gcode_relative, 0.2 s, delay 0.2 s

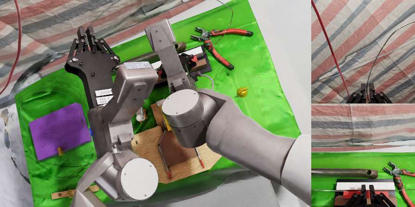R 512 -81 90, 71 -1 -71, -1 -100 0, 7. L 521 41 326, 100 -2 1, -1 -75 -66, 7. Camera 278 -105 713, 21 16 -96, -29 -93 -22

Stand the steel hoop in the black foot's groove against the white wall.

T1 G91 G1 X-3.1 Y0.8 Z-6.3 A0.0 B0.0 C0.0 S5.7
T2 G91 G1 X0.0 Y0.0 Z0.0 A0.0 B0.0 C0.0 S0.0
